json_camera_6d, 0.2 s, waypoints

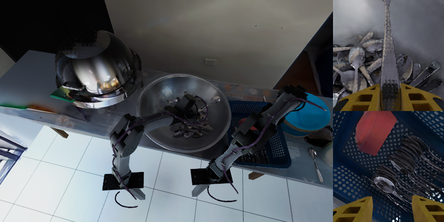R 497 50 857, 4 44 90, 53 75 -39, 37. L 169 10 951, 61 -2 79, 58 69 -43, 14. Camera 961, -2 -54 -84
{"right": {"position": [0.497, 0.050, 0.857], "rotation": [0.844, -0.497, 0.201, 0.534, 0.748, -0.393], "gripper": 0.037}, "left": {"position": [0.169, 0.010, 0.951], "rotation": [0.538, -0.721, -0.437, 0.577, 0.693, -0.433], "gripper": 0.014}}

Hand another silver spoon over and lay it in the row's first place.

{"right": {"position": [0.465, 0.040, 0.849], "rotation": [0.896, -0.419, 0.148, 0.439, 0.781, -0.444], "gripper": 0.038}, "left": {"position": [0.199, 0.022, 0.935], "rotation": [0.561, -0.673, -0.482, 0.468, 0.738, -0.486], "gripper": 0.000}}
